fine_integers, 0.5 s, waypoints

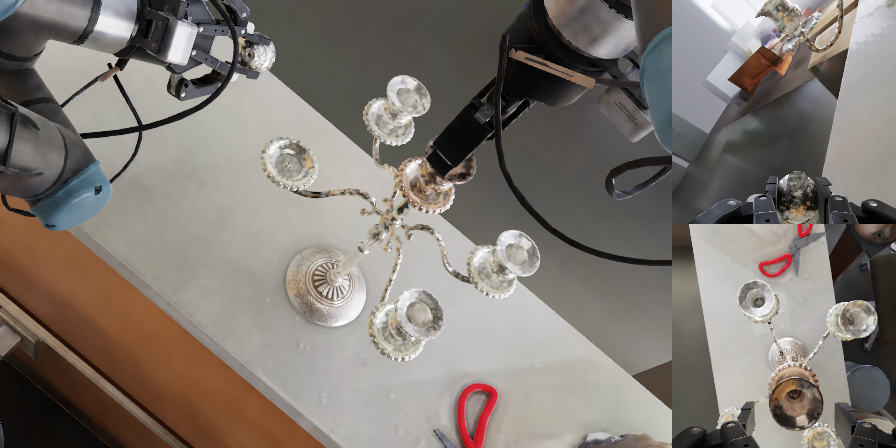R 416 -250 346, 0 0 -100, -82 57 0, 68. L 601 -74 141, 41 -83 -39, -70 -1 -71, 34. Camera 0 -1 847, 50 -25 -83, 15 -92 36
41618,-25022,34607,-14498,27839,18,6844,60066,-7418,14138,13569,-21183,16617,3407

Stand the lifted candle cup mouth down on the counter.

41613,-25023,34600,-14491,27839,13,6817,66170,-5764,5453,20216,-15578,9542,0
